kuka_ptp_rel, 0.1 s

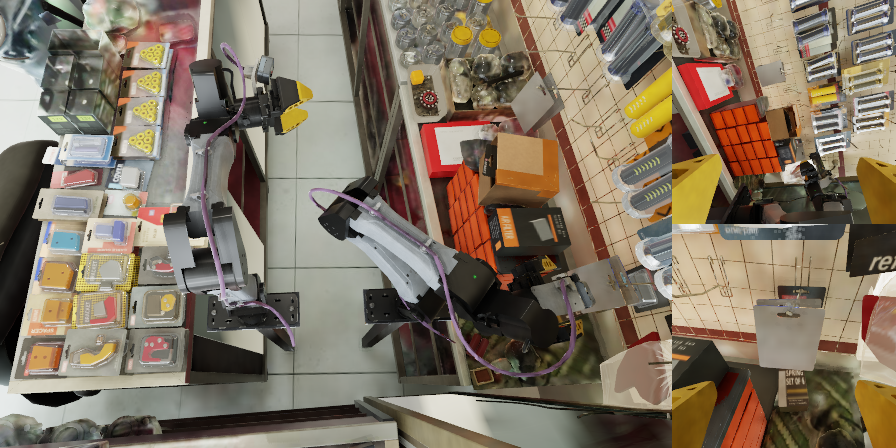R joints -132 32 34 -31 -52 -23, -33 -411 253, 22 -93 -31, -97 -23 -2, 93. L joints 5 87 65 -8 83 -45, 348 44 312, 19 -98 -7, -24 -11 96, 93. Camera -156 24 994, 35 -4 -94, -5 -100 3

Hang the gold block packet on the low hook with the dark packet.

END
